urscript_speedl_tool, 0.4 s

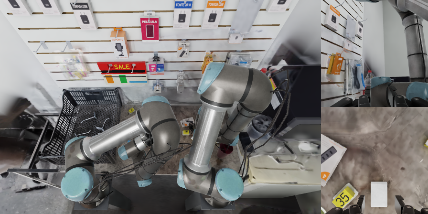R 239 1101 497, 0 100 -1, 71 0 -71, 52. L 62 815 430, 86 -31 40, 42 0 -91, 33. Camera 1162, 0 83 55, 100 0 0

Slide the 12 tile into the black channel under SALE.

speedl(in_tool([-0.001, 0.001, -0.001, 0.00, 0.00, 0.00]), a=5) # right
rq_move(102) # right
speedl(in_tool([0.000, 0.000, 0.000, 0.00, 0.00, 0.00]), a=5) # left
rq_move(162) # left
